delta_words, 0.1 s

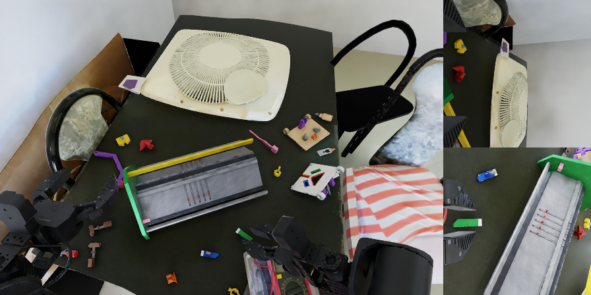R 80 686 190, -57 70 43, 61 1 79, 31. L -302 520 303, 14 27 95, 99 1 -15, 108. Camera 750, 0 82 58, 100 0 0

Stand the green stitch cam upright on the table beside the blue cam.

R right 2 down 1 away 2 tipaway 0 open 1
